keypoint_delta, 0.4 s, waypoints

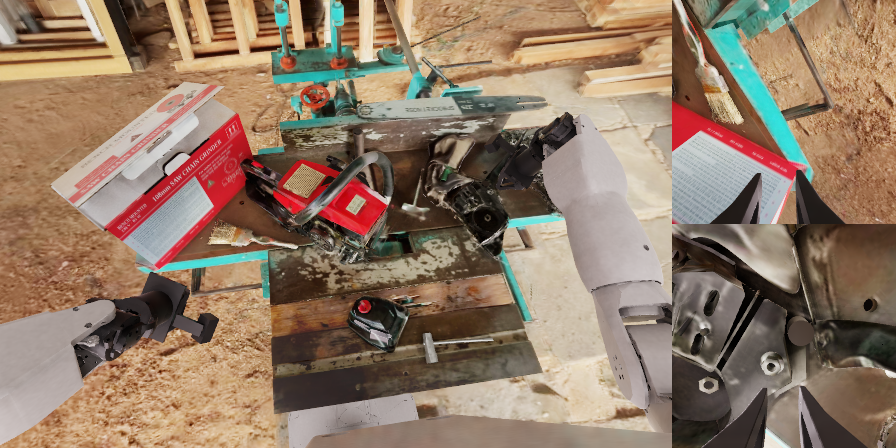R 431 712 506, -17 98 13, 62 0 78, 20. L -301 634 184, 2 88 47, -38 44 -81, 21. Base. Head -8 61. Camera 788, 0 88 48, 100 0 0

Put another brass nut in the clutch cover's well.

R500499504501500503496500496 L500500500498502496501498504 B500500500 E500501
